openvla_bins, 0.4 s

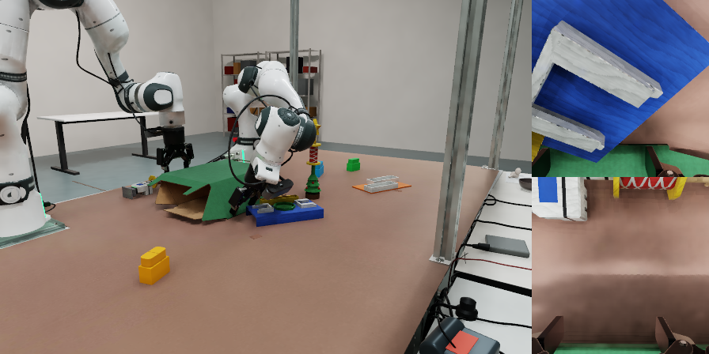R -321 -9 1355, 4 97 23, 59 -20 78, 89. L -79 106 1185, -40 78 49, -58 20 -79, 89. Camera 397, 0 -97 -24

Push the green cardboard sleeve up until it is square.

139 126 119 128 128 128 253 128 128 128 128 128 128 255
